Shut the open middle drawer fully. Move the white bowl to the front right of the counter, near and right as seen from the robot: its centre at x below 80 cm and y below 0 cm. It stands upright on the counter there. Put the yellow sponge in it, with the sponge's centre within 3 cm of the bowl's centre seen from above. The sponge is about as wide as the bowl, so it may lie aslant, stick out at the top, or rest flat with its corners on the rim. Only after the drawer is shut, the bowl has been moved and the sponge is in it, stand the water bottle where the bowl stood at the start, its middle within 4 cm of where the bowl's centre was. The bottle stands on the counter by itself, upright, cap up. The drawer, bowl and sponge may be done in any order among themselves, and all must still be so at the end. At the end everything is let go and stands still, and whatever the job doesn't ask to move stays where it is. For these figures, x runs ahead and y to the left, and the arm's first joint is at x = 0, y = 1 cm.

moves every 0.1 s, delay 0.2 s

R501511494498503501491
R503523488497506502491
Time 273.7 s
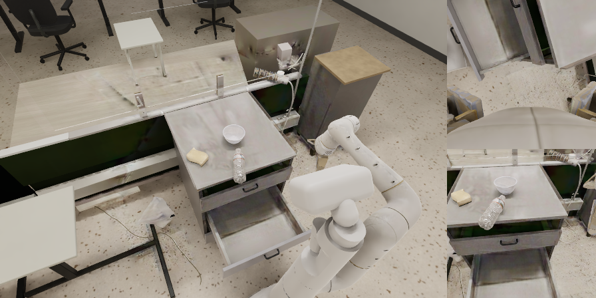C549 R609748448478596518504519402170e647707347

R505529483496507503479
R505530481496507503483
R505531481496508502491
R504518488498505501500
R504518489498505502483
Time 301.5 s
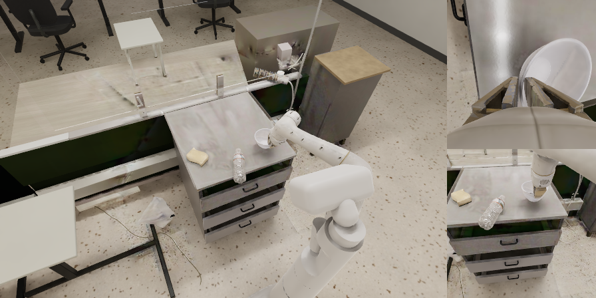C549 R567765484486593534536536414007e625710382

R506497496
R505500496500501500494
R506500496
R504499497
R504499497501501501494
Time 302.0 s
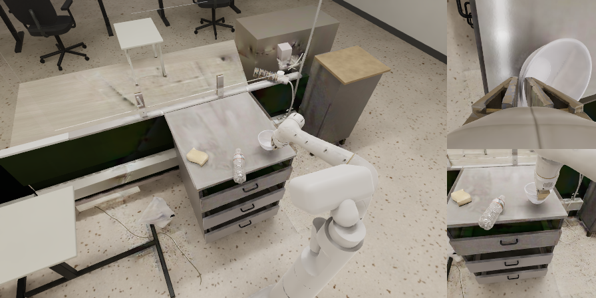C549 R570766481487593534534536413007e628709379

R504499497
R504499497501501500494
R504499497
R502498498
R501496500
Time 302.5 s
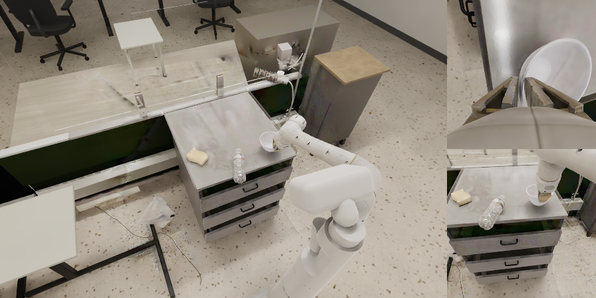C549 R572767480487593534533537413007e630709377

R499496501
R499497501
R500497500
R500497500
R500497500
R500498500
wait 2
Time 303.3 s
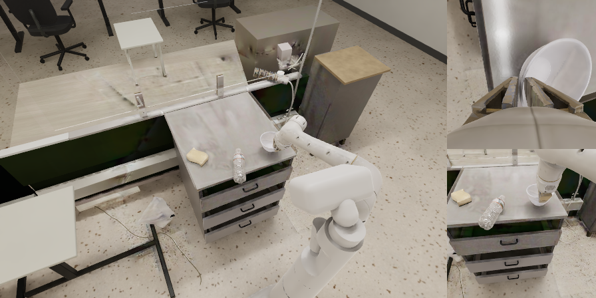C549 R573767480487593535533537413007e630709376

hold
R500505500
R500509501
R500511500
R500507500
R500507500
R500507500
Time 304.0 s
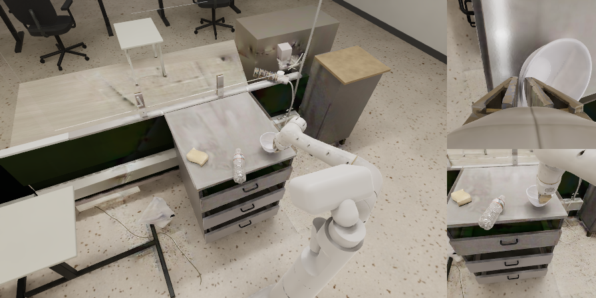C549 R573769480487593535533538413007e630709376

R500508500
R500508500
R500508500499501500494
R500507500
R500505501499500500539
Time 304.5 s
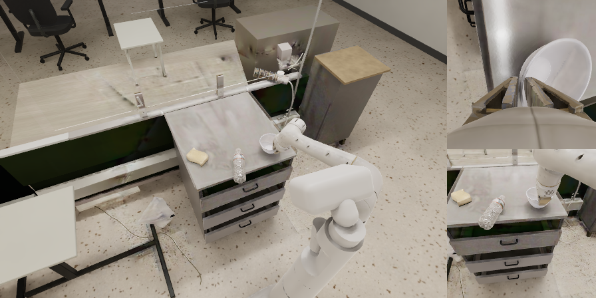C549 R573771480487593535533538413007e631709376

R500504500500500500539
R500503500500500500530
R501503499499500500510
R500502500
R500502500
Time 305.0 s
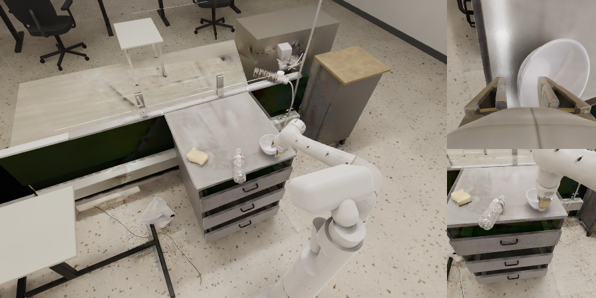C549 R572772480487593535533538413045e630709376

R501503500
R501502500
hold
hold
hold
hold
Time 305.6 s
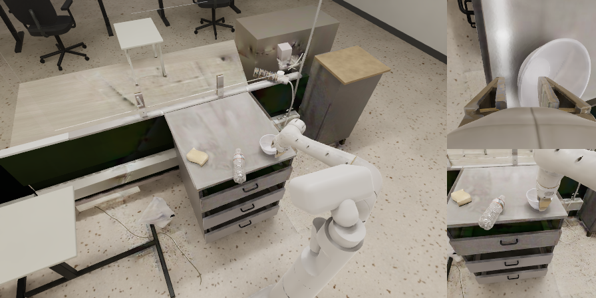C549 R572772480487593535532537413045e631709376

R501488496
R502475493
R497459490502497500500
R492452488503494500500
R478465492505488499500
R468482497506483498500
R462493498506481497500
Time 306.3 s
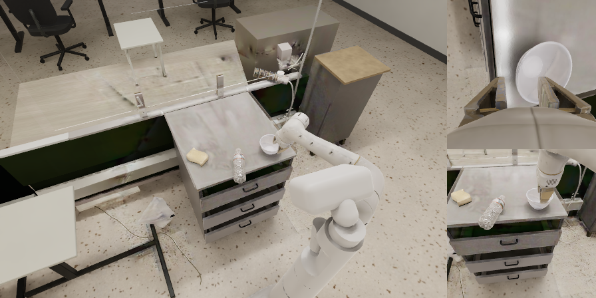C549 R571757476486592536541539417045e631708375

R462496500506481497500
R462498500506481497500
R462499500506481497500
R462499500506481497500
R462499500506482497500
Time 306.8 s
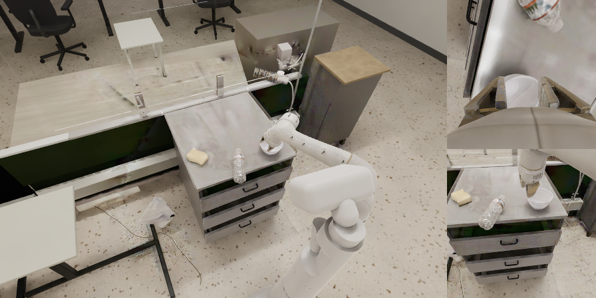C549 R551755476478589539571543443045e626708378

R462499499505482497509
R462499499505481497509
R462500500506481497510
R462501500506481497506
R462501499505482497509
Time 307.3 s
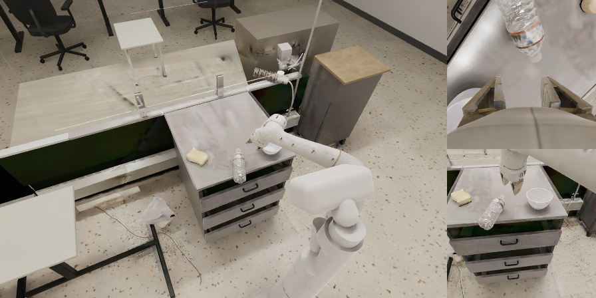C549 R535755476471587539586542472055e621709383

R462501499505482497506
R462502499506481497508
R462502500506481497506
R462503500505482497509
R462503499505482497506
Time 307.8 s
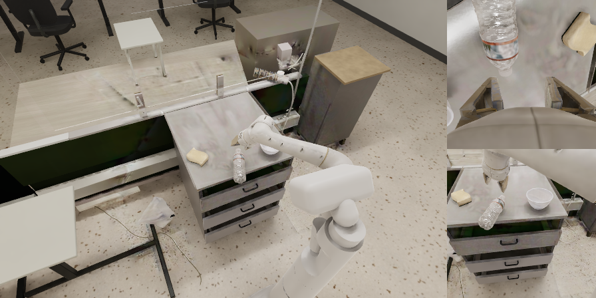C549 R517756476463585537593537507068e613711389

R462504498505481497509
R462504498505481498506
R462505499505482498510
R462505499505482497507
R461506498505481497514
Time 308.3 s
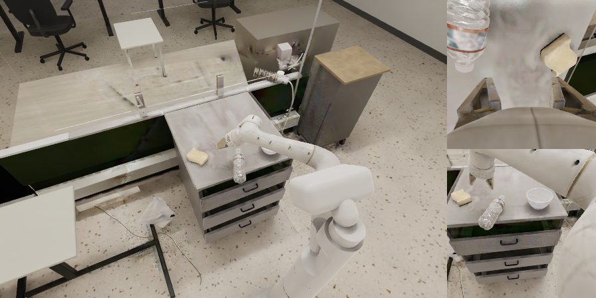C549 R500757477457584532587529541081e603714396

R462507498505481497511
R463507498505482497516
R465506498504484497511
R476504498503490498506
R480504499502491498511
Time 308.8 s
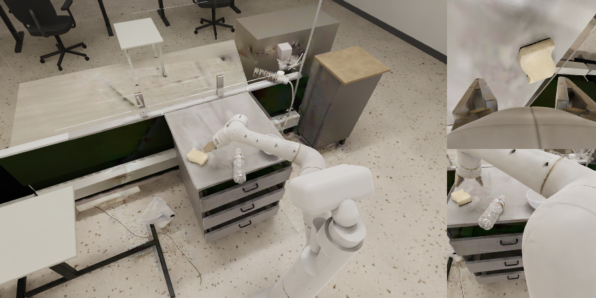C549 R482760476452584525569519569104e591718403

R482502500503491498511
R481503499502492499506
R485502499502493499500
R490501499501495500500
R491501499501496500506
